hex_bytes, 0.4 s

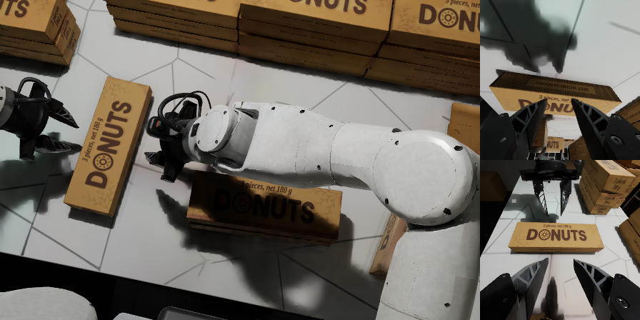R -158 947 290, -63 75 20, 25 -4 97, 42. L -332 987 319, 50 87 -2, 6 -1 100, 41. Camera 1073, 0 96 26, 100 0 0

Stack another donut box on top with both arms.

7D581FA5D79F82D7DF6F18DB8408008848A0A07719
